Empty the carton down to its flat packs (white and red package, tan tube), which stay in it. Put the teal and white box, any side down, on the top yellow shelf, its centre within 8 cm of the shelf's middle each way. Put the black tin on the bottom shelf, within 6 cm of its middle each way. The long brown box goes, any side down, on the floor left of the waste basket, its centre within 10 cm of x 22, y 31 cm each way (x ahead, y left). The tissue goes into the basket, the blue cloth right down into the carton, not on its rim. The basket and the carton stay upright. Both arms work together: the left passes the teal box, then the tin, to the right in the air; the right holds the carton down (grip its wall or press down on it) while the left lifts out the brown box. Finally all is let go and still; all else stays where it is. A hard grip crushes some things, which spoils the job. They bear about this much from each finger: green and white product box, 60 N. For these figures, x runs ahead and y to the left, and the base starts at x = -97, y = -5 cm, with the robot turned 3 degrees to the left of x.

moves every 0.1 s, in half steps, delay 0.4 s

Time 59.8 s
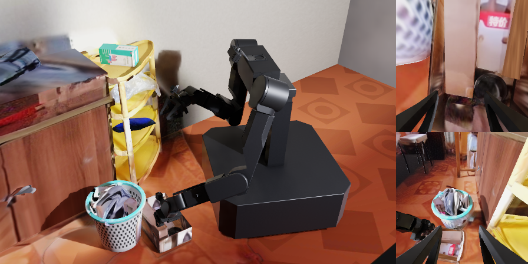C534 R460762656428534440437503577048e541793728 L459862591468592522579513559060e538778565

R500562488513504484500 L492494499
R500532488507502493500 L492492499
R502534490508502491500 L492492499
R497544491510504487500 L494494499
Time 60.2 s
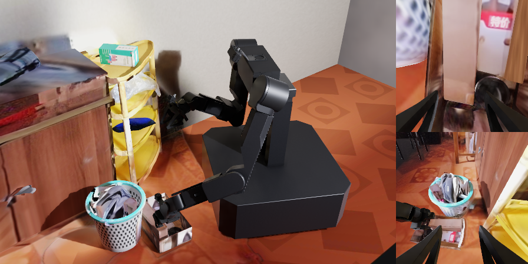C534 R460774655431546444439503579048e543794727 L459864591468592523579513559060e536778566

R498560486513502484500 L496494501
R498534488507500493500 L498496500
R498532489507502493500 L498496502
R495544491512504490500
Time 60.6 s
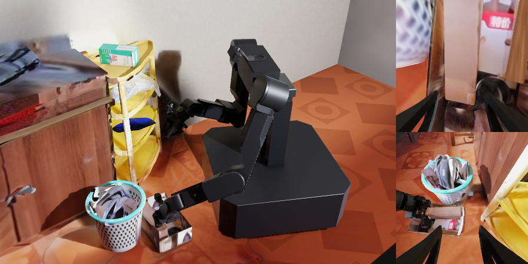C534 R461784654434556450441503581048e544794725 L458864591468592522579513559060e536778566

R499560484513502484500
R494534487508500491500
R490528488507502495500
R485538490509504491500
